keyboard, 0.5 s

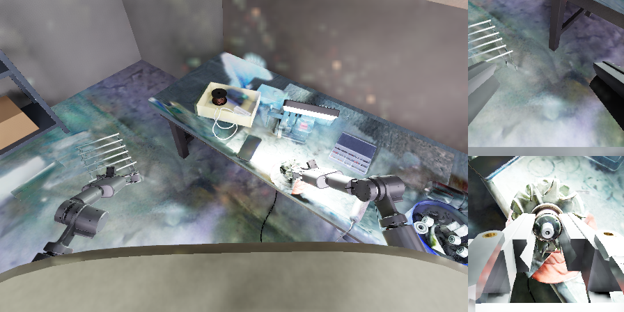R 270 749 486, -20 73 65, 95 0 30, 22. L -422 763 475, -2 66 75, 100 -2 5, 78. Base. Camera 865, 1 80 60, 100 -1 0

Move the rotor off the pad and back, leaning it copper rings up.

R> d1 f12 w1 x22 B 0 0 -0.1
